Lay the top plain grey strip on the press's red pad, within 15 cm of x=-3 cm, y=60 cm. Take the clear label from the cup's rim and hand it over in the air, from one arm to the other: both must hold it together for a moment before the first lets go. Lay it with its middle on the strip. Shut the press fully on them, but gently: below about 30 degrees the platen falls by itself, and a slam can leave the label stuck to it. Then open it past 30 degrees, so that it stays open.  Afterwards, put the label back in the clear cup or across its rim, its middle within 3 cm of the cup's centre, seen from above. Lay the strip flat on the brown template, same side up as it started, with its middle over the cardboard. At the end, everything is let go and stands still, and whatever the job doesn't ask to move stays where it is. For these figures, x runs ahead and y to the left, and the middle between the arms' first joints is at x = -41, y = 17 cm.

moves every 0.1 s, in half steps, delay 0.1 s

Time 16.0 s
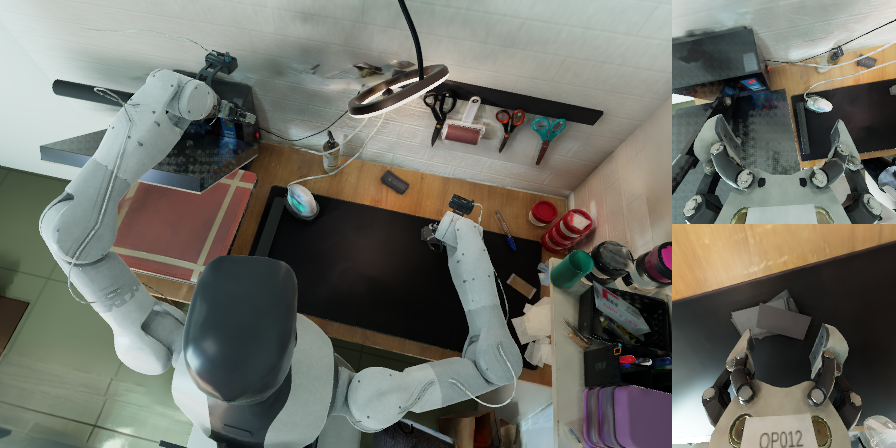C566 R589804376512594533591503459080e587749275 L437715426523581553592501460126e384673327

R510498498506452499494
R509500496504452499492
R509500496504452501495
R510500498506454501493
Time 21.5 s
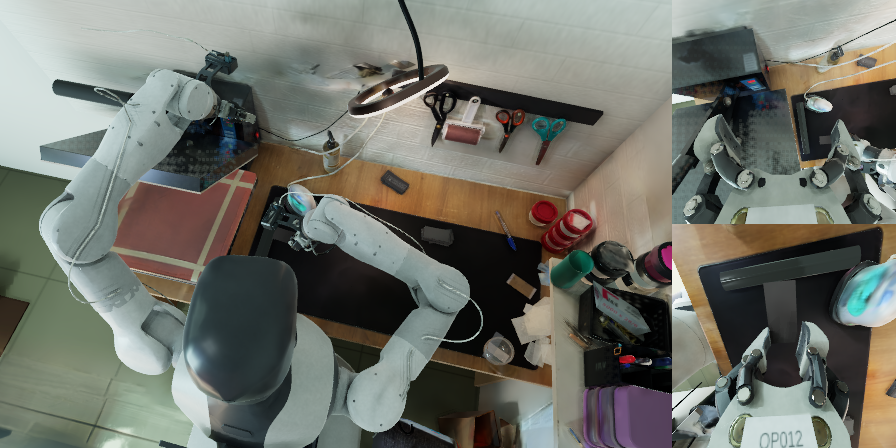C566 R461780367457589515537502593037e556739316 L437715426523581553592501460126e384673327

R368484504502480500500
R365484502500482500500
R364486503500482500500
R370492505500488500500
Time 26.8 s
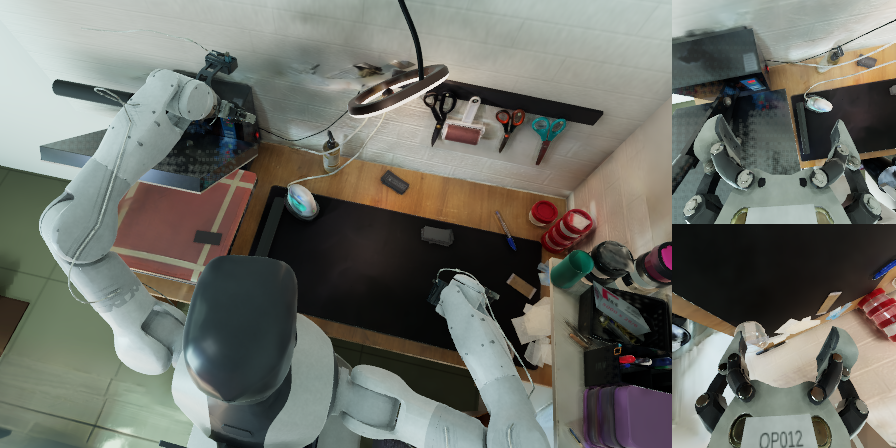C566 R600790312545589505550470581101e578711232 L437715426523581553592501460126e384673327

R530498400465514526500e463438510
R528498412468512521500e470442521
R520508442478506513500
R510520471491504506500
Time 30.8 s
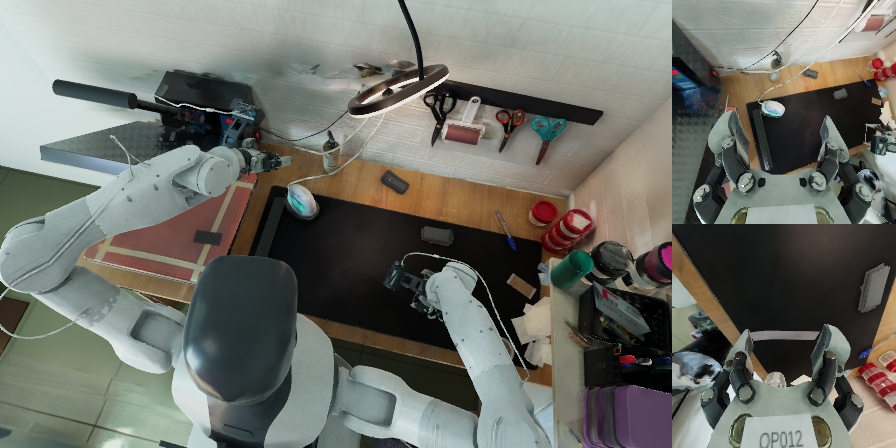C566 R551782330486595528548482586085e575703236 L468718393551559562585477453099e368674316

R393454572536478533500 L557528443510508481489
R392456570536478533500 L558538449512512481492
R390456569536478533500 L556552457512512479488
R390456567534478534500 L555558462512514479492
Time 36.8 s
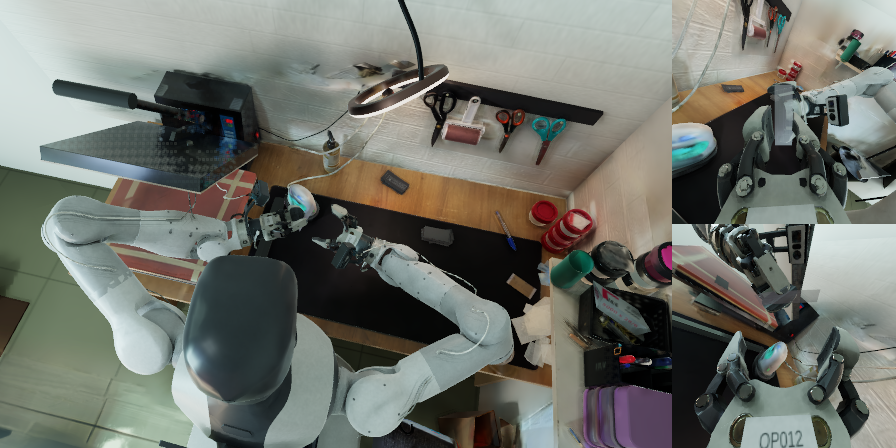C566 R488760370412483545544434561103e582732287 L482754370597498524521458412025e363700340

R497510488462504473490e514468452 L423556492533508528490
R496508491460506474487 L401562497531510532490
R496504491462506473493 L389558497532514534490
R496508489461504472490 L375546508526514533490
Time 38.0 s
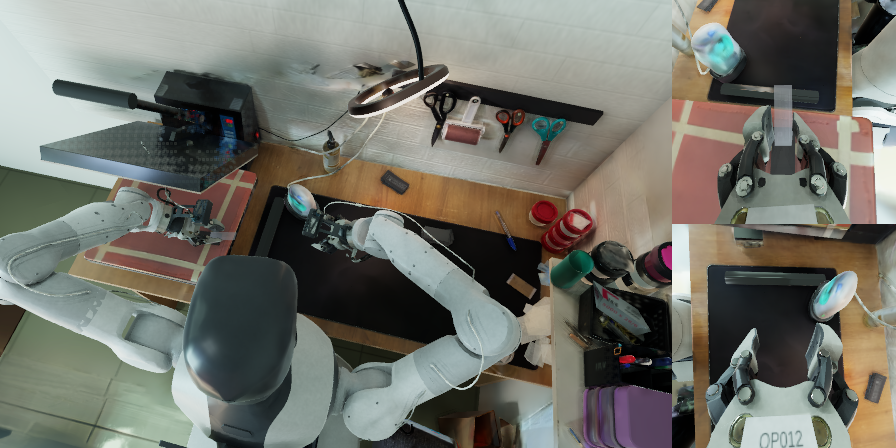C566 R485772365438574525531493595065e570703286 L417778367577563492483508402025e352686314

R500506502473502479495 L461500508507512521490e540464506
R500502502485502489500e478492521 L478504505504506511490
R501500504e497504507 L493502504
hold
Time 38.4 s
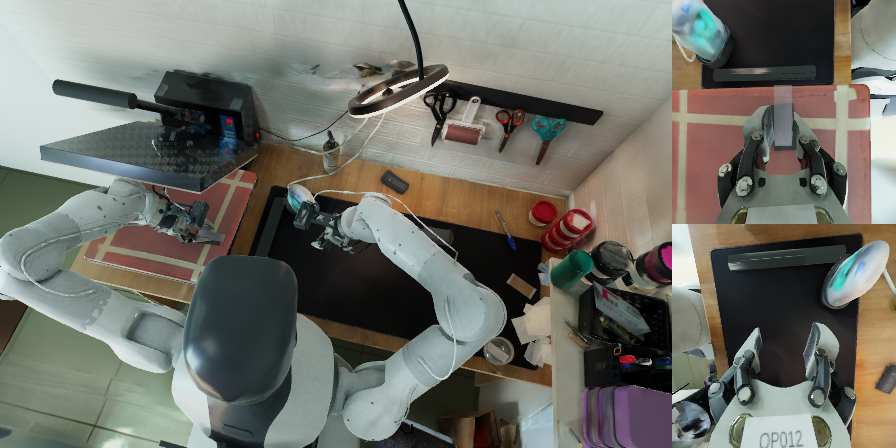C566 R485773366446582517532502595061e563698291 L412778368571570490477509403025e357681314

hold
hold
L498506502
L499512504
L498516502
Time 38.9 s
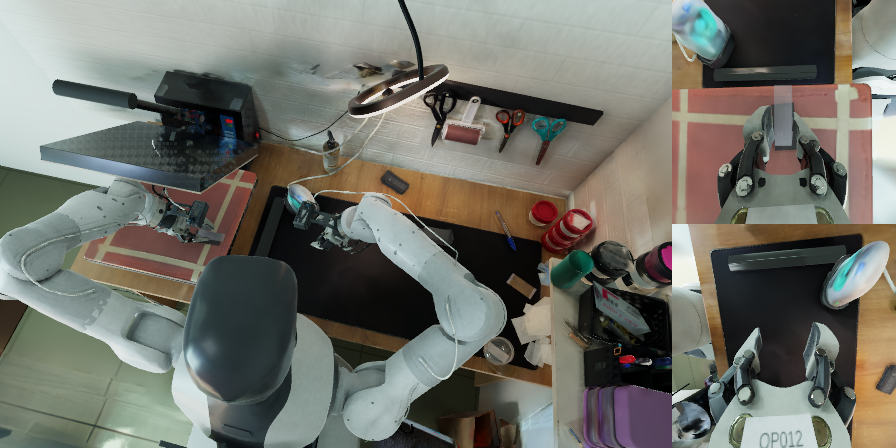C566 R485773366446582517532502595061e564698291 L412778368571570490477510403025e357682315

L501516504e518494519
L500510502500500500514e520490516
L498504500498500502514
L498500500498500500511
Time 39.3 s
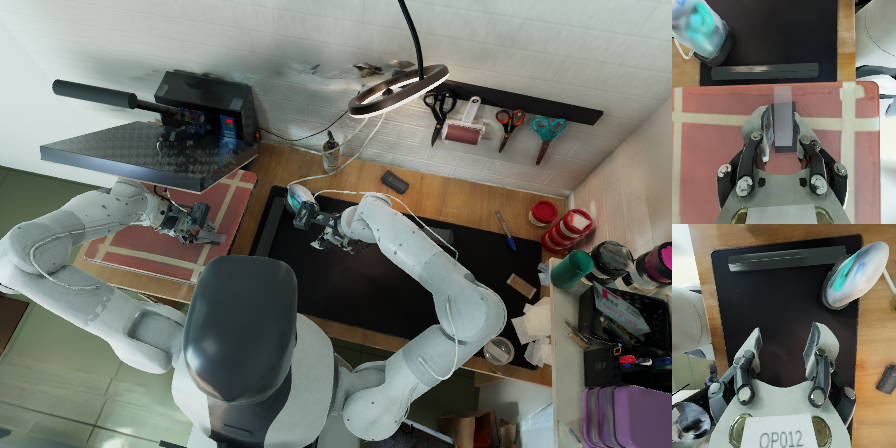C566 R485772366446582517532502595061e564699291 L412781369571570490477509403035e359681317

hold
hold
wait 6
L495484495
L489468488
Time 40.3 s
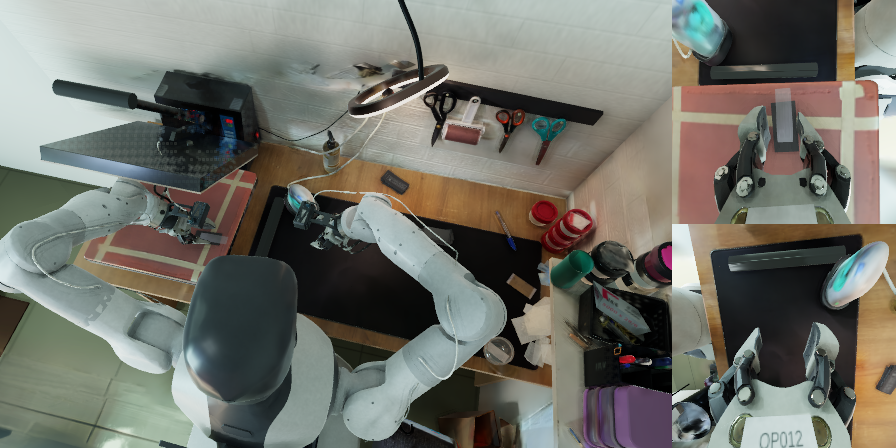C566 R485772366446582517532502595061e564699291 L412780368571570489477509403037e359680314

L470436476512498499500
L456414466524496497500e517450390
L445396463532492495500e524452362
L435392457534490495500
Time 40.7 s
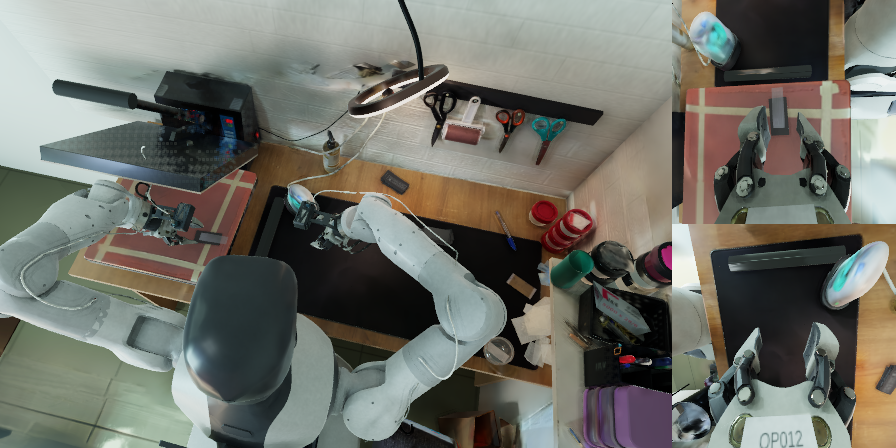C566 R485772366446582517532502595061e564699291 L406767364572570497478519404037e361675301

L436386459538490494500
L437384462538490494500
L440380478538490496505
L439378493541490499505
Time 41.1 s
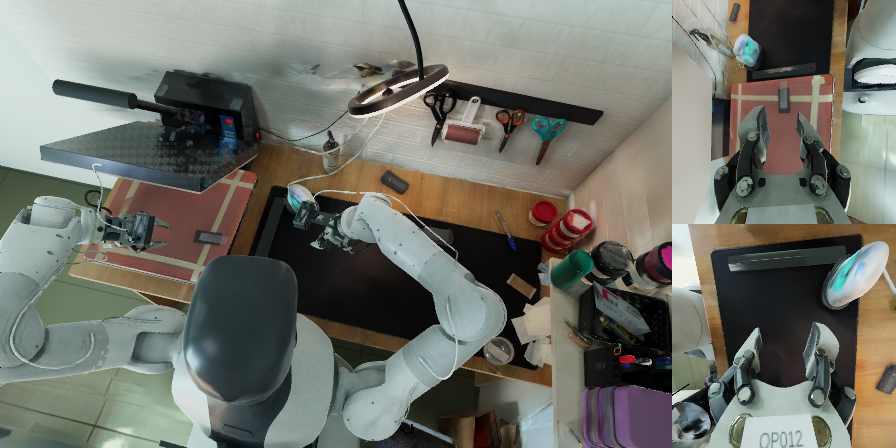C566 R485772366446582517532502595061e564699291 L392741355574564520485545412039e366672272

L443376512540490504509
L447376528538490506507
L455378547537490509513e493516475
L459380558535490511510e484512493
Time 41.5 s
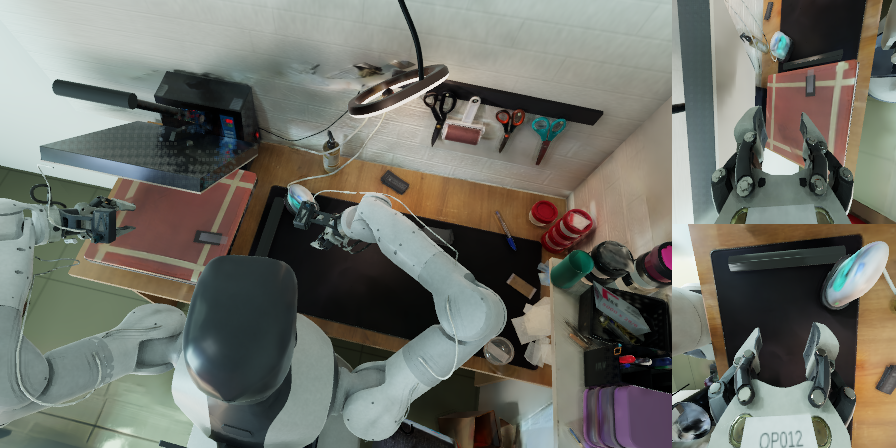C566 R485772366446582517532502595061e564699291 L383720359570560539488564424048e369674262

L465382567533490511515
L466384571531488512510
L467386573530490514515
L466386571530490514510
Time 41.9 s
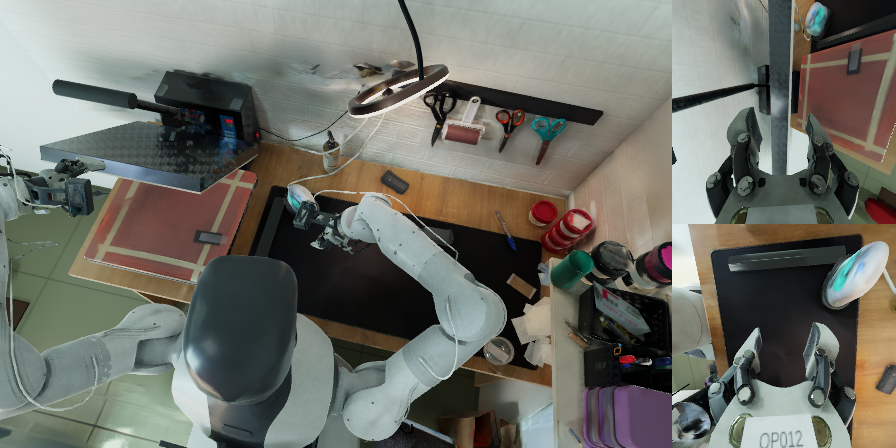C566 R485772366446582517532502595061e564699291 L375696373562554557487578439065e368674264

L468386570529490512514
L467386566527488513510
L463380549512486510508
L462376531499486506500
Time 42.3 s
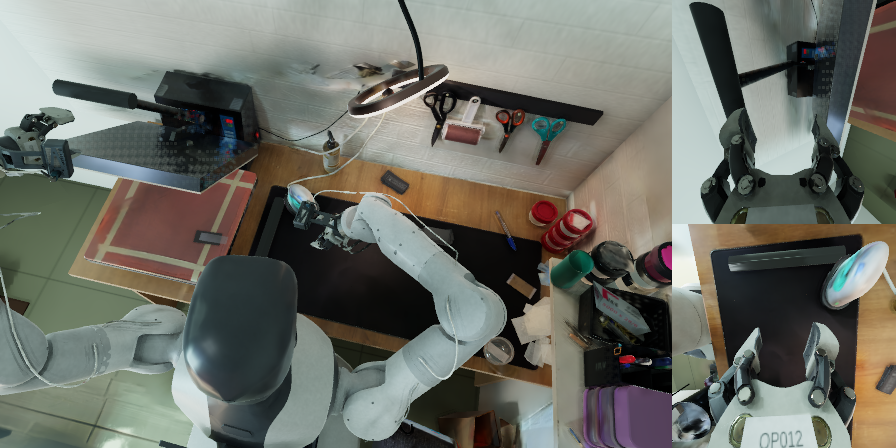C566 R485772366446582517532502595061e564699291 L368674385553548570485587453081e368670273

L483416543495488503500
L504464558494490501500
L520508557496496501500
L525522548
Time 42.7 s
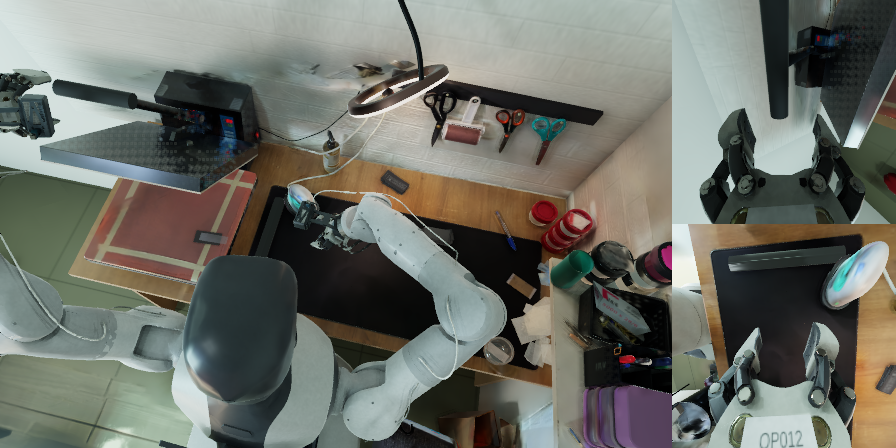C566 R485772366446582517532502595061e564699291 L366660394547551572487585449083e372666287

L524526534
L520524526
L511514514498500500460
L505506505498500500460
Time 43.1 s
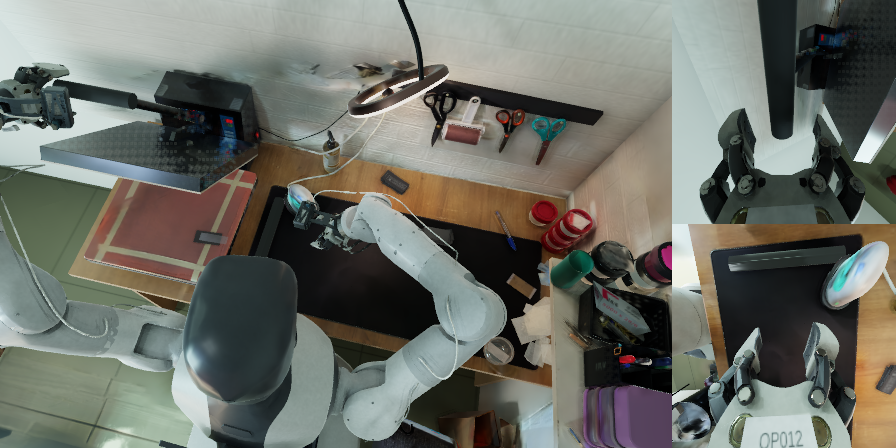C566 R485772366446582517532502595061e564699291 L370664401546551573487585449077e373666290

L502500500500500500460
L502498500500502500460
L502500500500502500460
L500502500500500500467
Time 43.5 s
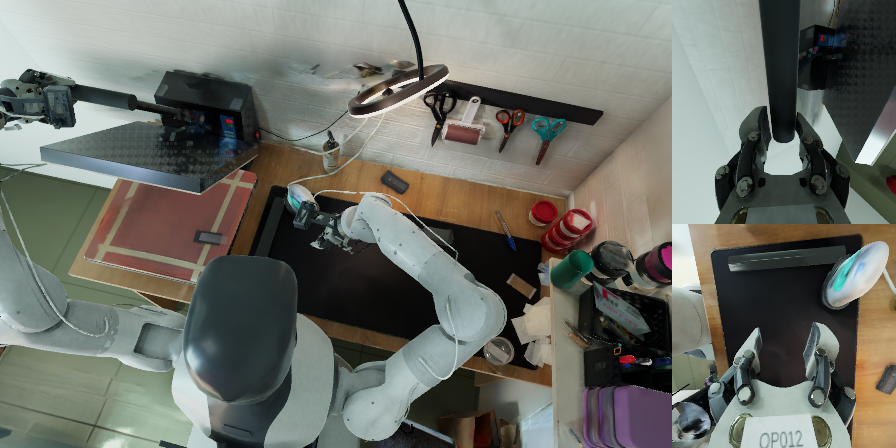C566 R485772366446582517532502595061e564699291 L370664401546551572486585449034e373666290

L500502500500500500467
L500502500500500500467
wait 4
L498506490502500500490
L496510480504500499490
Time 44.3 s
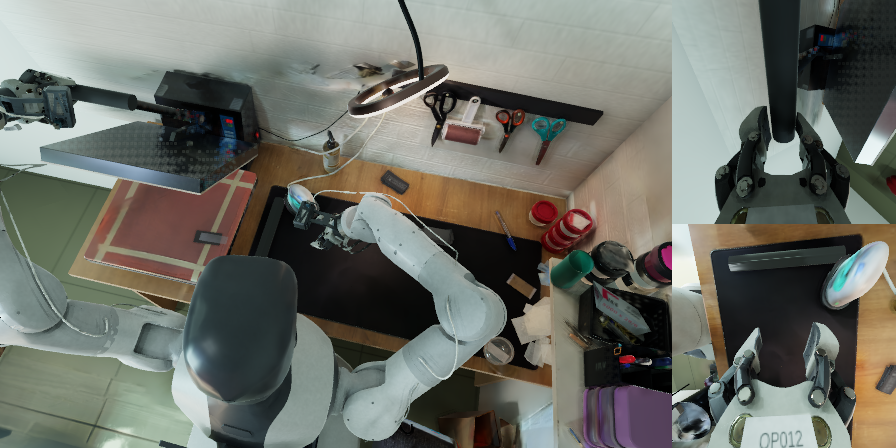C566 R485772366446582517532502595061e564699291 L370664401546551573486585449034e372666288

L492520463507500496490
L490530453509500496490
L488538443511500496490e495516417
L487542437513500495490e496522413
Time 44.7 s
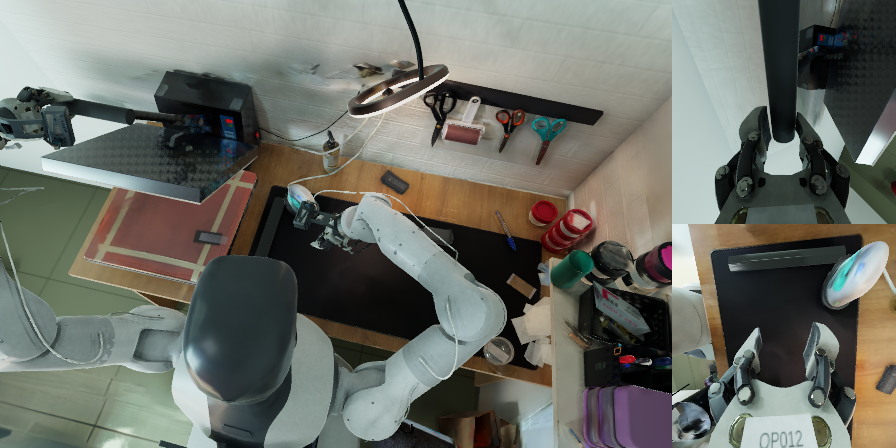C566 R485772366446582517532502595061e564699291 L368668394547546576488588455034e371668278

L489536447509500496490
L489536449509502496490
L486542446511500496490
L489538451511500496490
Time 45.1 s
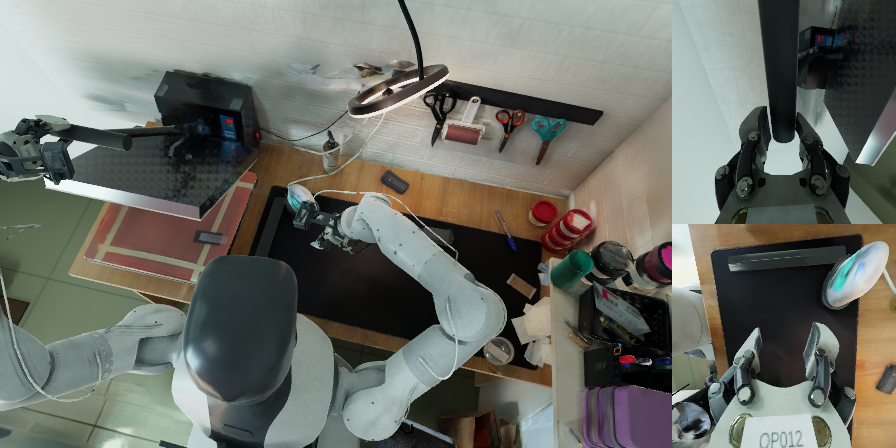C566 R485772366446582517532502595061e564699291 L366675384548538579489592462034e370673264

L489540451511500496490
L487546448513500495490
L488540453511500496490
L490542453509500496490
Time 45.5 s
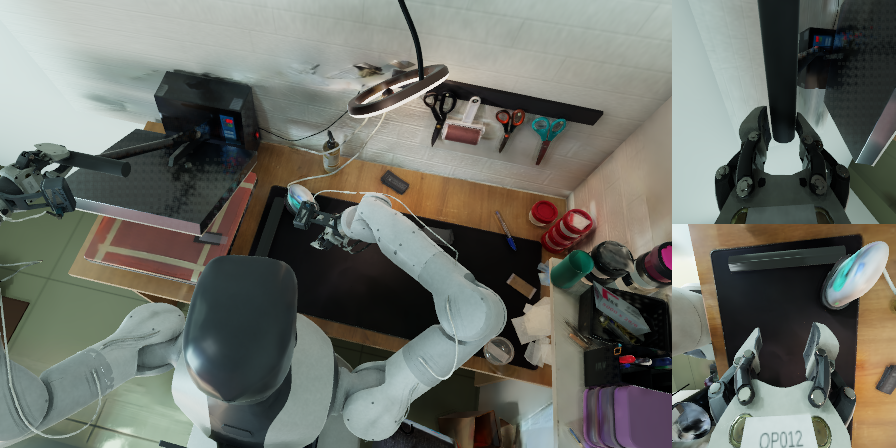C566 R485772366446582517532502595061e564699291 L363683374549529582491595471034e368680251

L487548450511500496490
L491544457511500496490
L491544459511500496490
L490550455513500495490
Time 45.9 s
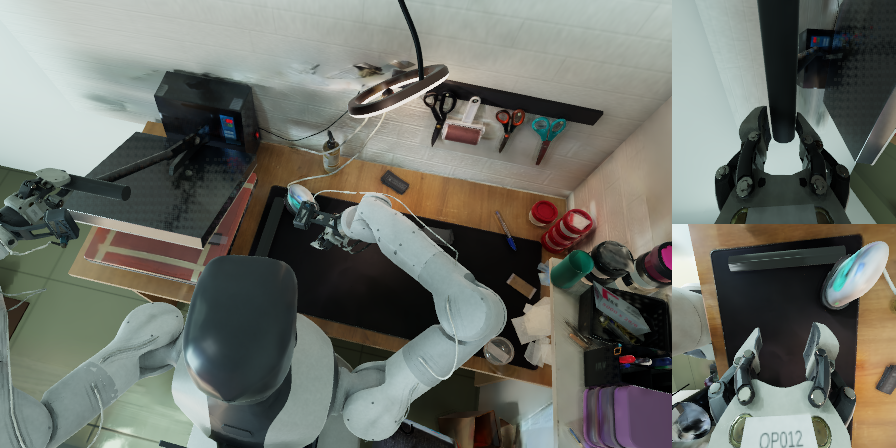C566 R485772366446582517532502595061e564699291 L361692365549522584493597478034e369689242

L491546459511500496490
L492548461511500494490
L489552457513500493490
L490548461511500496490
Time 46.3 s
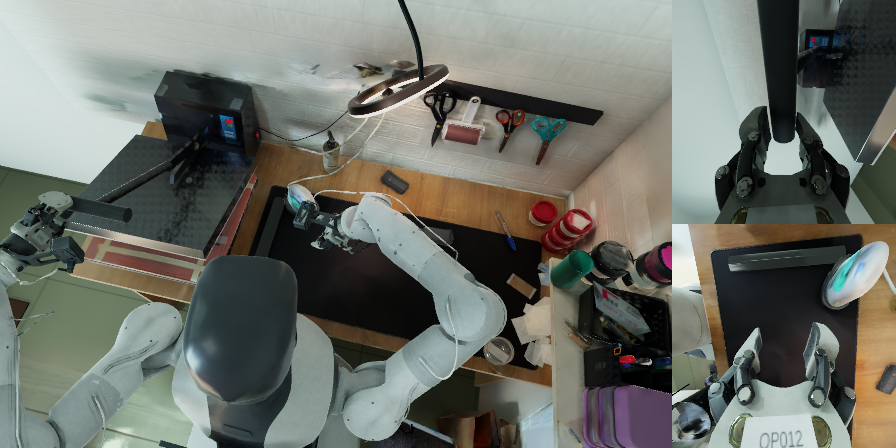C566 R485772366446582517532502595061e564699291 L359703356550512586495599488034e370699234

L490548463511500496490
L490554461513500495490
L493548469513500493490
L494548471513500493490
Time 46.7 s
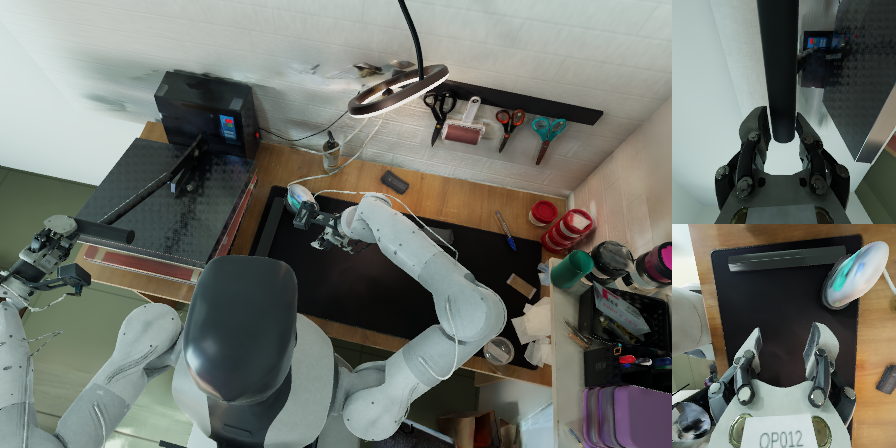C566 R485772366446582517532502595061e564699291 L357711350550506586497600495034e372707229

L493556467513500495490e511538483
L492548471511500496490e509530486
L492546473511500494490
L492548473511500496490
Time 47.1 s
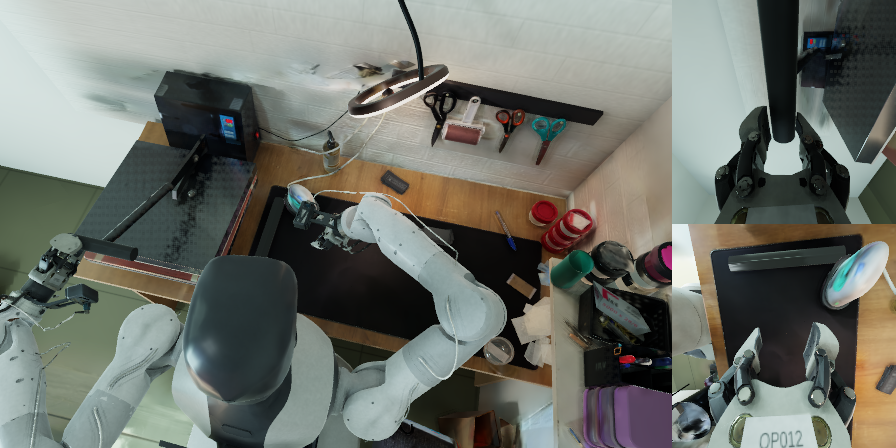C566 R485772366446582517532502595061e564699291 L356722344550496586499600504034e373715225

L493534479509500496490
L497528484507500496490
L497526486507500496490
L497522488505500497490
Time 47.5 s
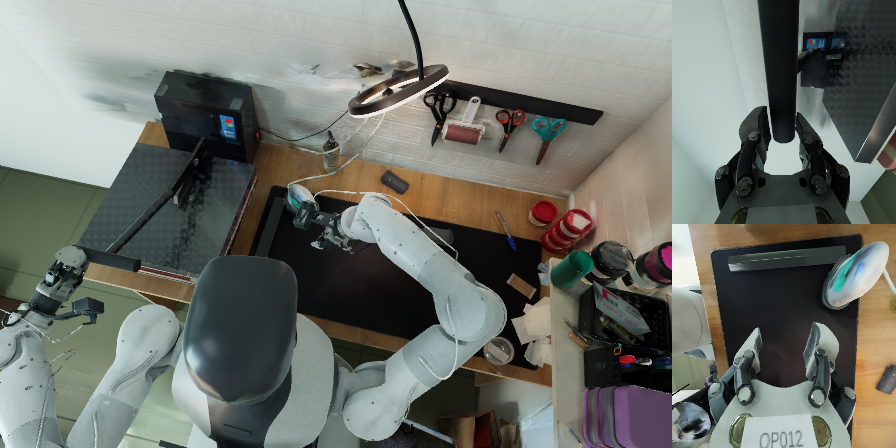C566 R485772366446582517532502595061e564699291 L355729341550492586501600509034e374721224

L498518490505500497490
L498518490505500497490
L499512494
L499508494
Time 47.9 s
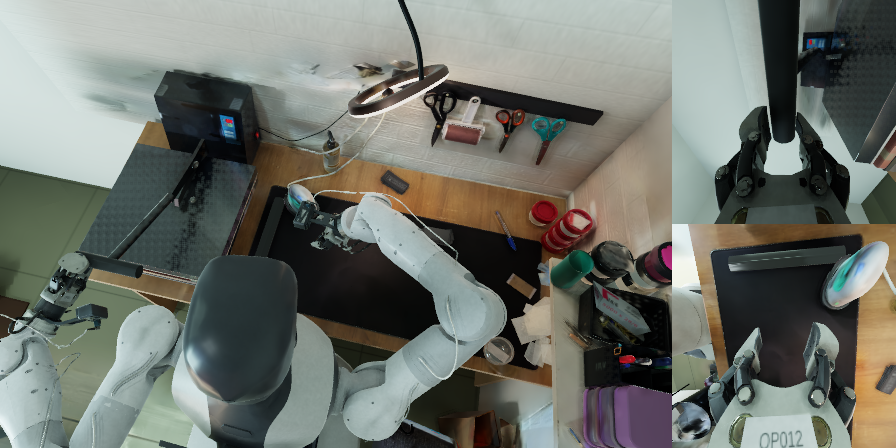C566 R485772366446582517532502595061e564699291 L355733339550489586502599512034e374724223

L499508494504500499490
L499510494
L499510496
L502512498502500498490
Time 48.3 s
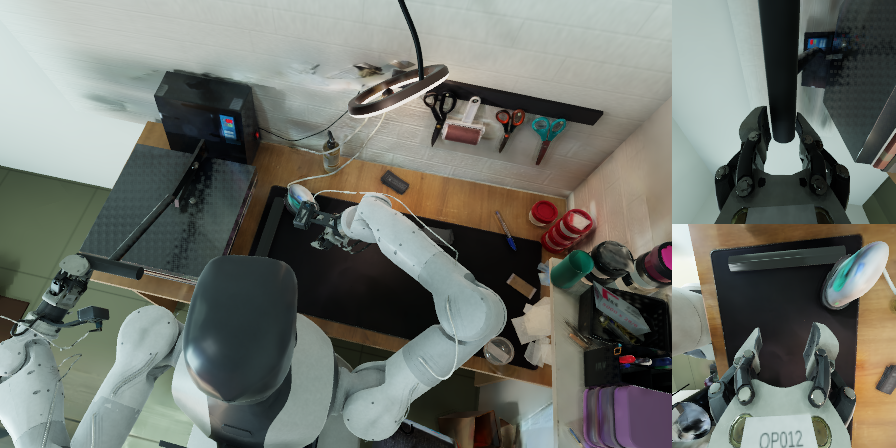C566 R485772366446582517532502595061e564699291 L354734338550487586502599514034e374726223

L502514500
L502514500
L504514501
L505512505
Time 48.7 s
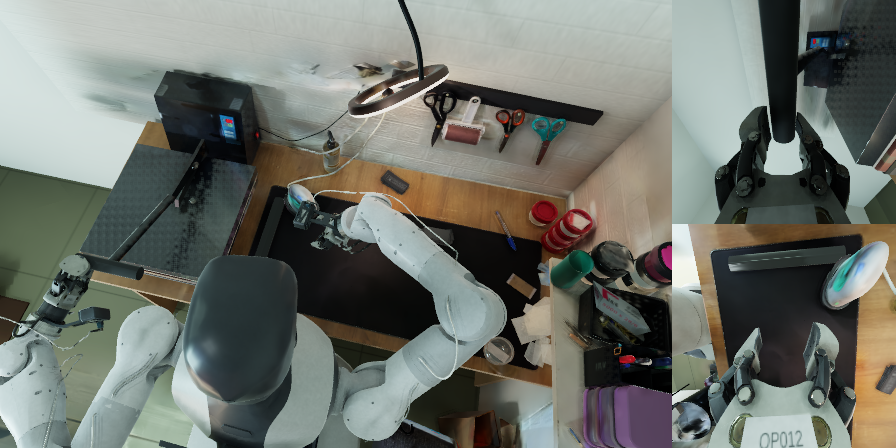C566 R485772366446582517532502595061e564699291 L354734338549484586503599516034e374727223

L505512503
L500500500500500500490
hold
L500500498
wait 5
L500496500496500501490
L502490502492502502490
L503484503494502501490
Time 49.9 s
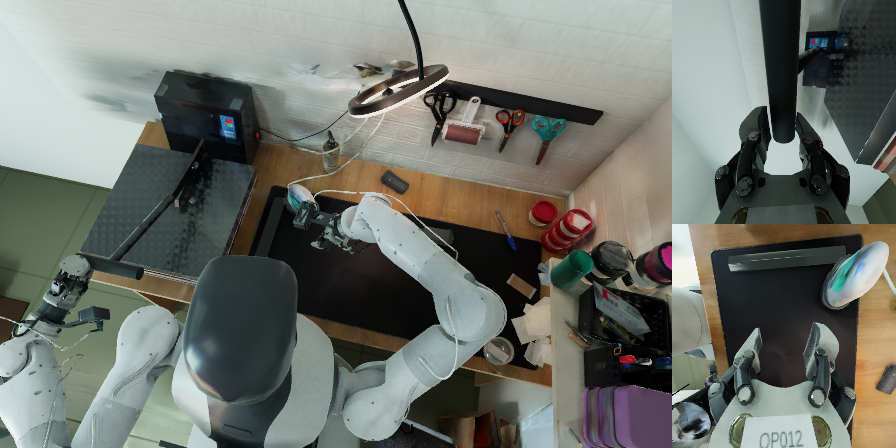C566 R485772366446582517532502595061e564699291 L354734338549486586503599514034e374726223

L504480507
L503474505502500502490
L503470503502500502490
L503466503
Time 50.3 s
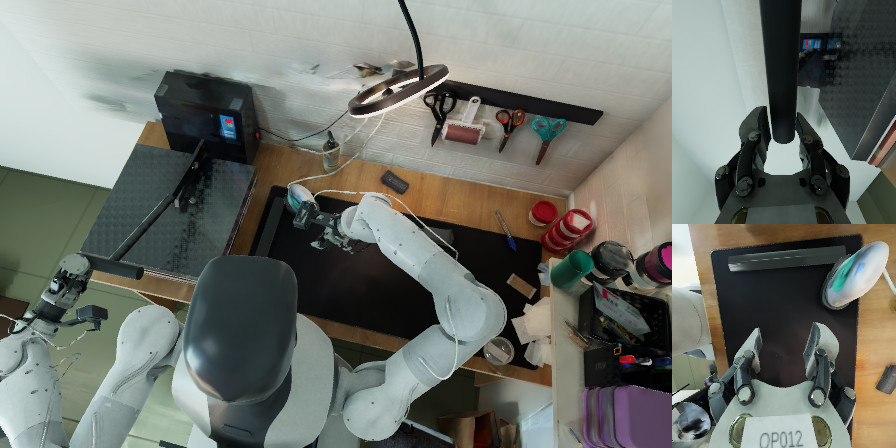C566 R485772366446582517532502595061e564699291 L354734339550493586502600507035e374723223

L501462504506500499490
L501456504506500499490
L504452509506500501490
L505446515506500501490
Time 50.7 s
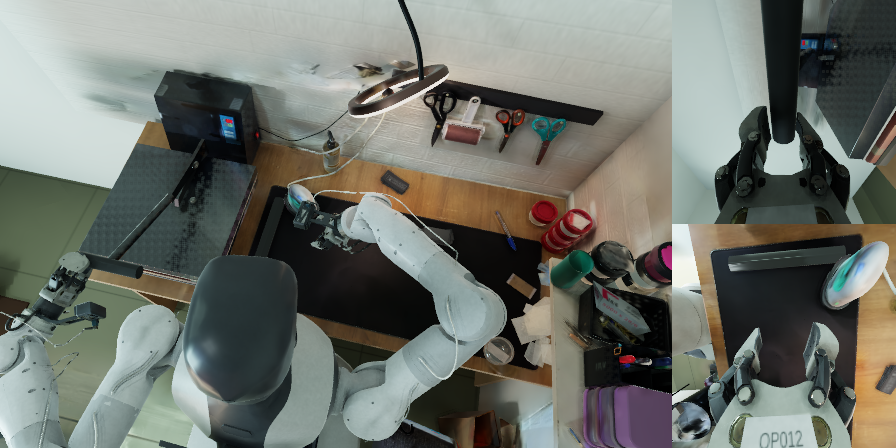C566 R485772366446582517532502595061e564699291 L355733339550495587502600504035e375721223

L508444519506500501490
L508444517504500501490
L505446515
L503444514504502501490
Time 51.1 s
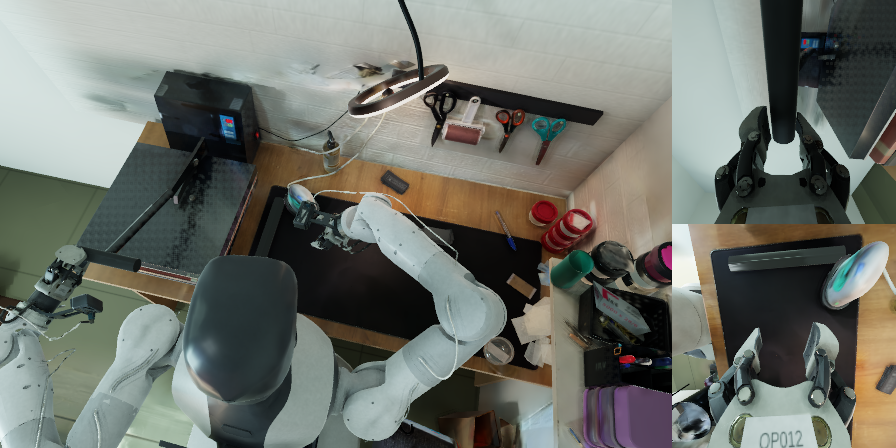C566 R485772366446582517532502595061e564699291 L355728341549499587501600501035e375717224

L503442512502502502490
L503440514502500502490
L503438516503500503490
L507434521505500503490
